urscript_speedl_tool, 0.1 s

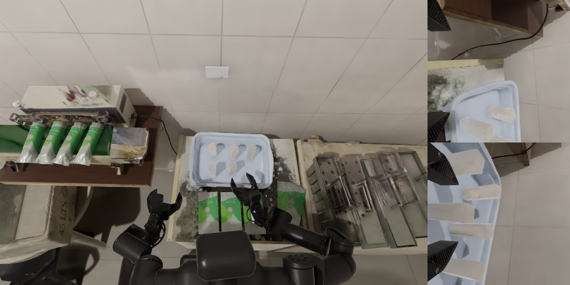R 130 1193 410, -33 26 91, 94 0 34, 78. L -221 1108 309, 10 57 81, 99 3 -14, 103. Camera 1340, 0 89 46, 100 0 0

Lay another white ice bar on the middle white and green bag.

speedl(in_tool([-0.071, 0.007, 0.150, -0.08, -0.01, 0.00]), a=5) # right
rq_move(74) # right
speedl(in_tool([0.000, 0.000, 0.000, 0.00, 0.00, 0.00]), a=5) # left
rq_move(0) # left
